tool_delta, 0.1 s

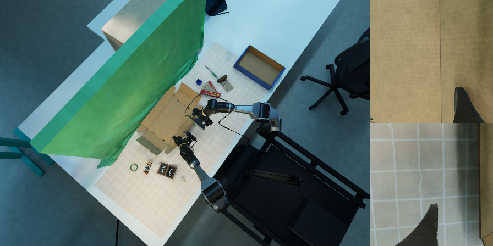R 95 1104 250, -25 96 -14, -77 -11 63, 76. L -30 1162 135, -22 86 46, 71 47 -53, 26. Camera 1218, 0 98 21, 100 0 0

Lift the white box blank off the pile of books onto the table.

R500500500500500500501 L503489495501501499480
